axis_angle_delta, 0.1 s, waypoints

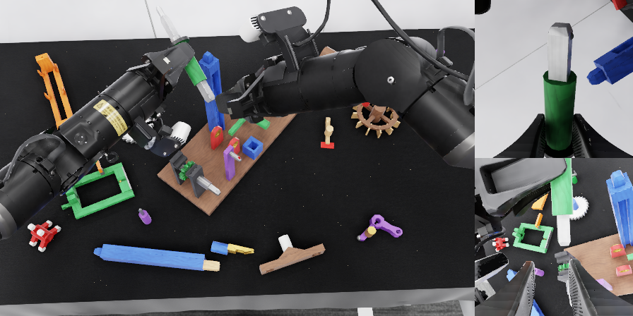R 312 0 283, 34 71 -62, 61 -66 -43, 25. L 387 72 281, 79 -60 -12, 24 48 -85, 20. Camera 2 -3 704, 47 0 -88, -4 -100 -2

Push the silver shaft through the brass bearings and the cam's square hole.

right position: 0.0 0.0 0.0; rotation: -0.61 -0.71 -0.34 0.7; gripper: 2.5
left position: -1.5 -0.7 0.7; rotation: -0.51 -0.45 -0.73 3.9; gripper: 0.0
